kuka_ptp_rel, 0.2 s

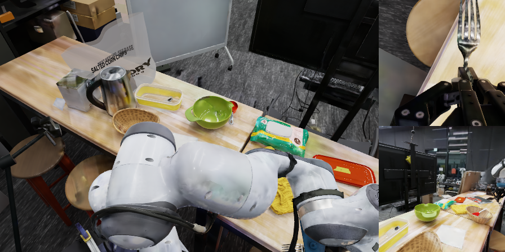R joints -22 -13 -22 -135 -3 124 6, 340 -333 84, 4 1 -100, 76 65 4, 7. Camera -95 -254 860, 45 52 -73, 75 -66 0

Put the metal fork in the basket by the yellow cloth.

PTP_REL {A1 0.21, A2 0.06, A3 -0.26, A4 -0.01, A5 -0.08, A6 0.02, A7 0.03}
GRIP(0.0)
